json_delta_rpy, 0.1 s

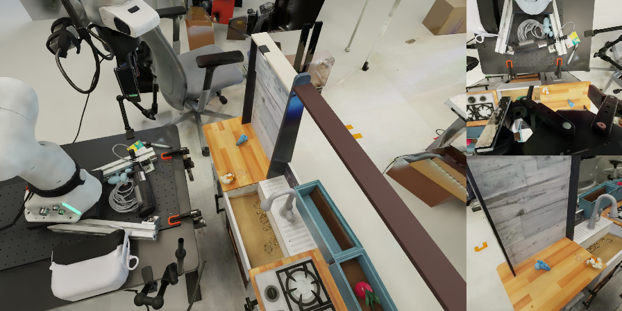R 278 66 556, -9 4 -100, -4 100 4, 89. Camera 414 -445 948, 12 56 -82, 98 -20 0

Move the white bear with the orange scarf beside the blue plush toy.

{"arm": {"position": {"x": 10.4, "y": 0.7, "z": -11.1}, "rotation": {"roll": 0.0, "pitch": -0.1, "yaw": 0.5}}}
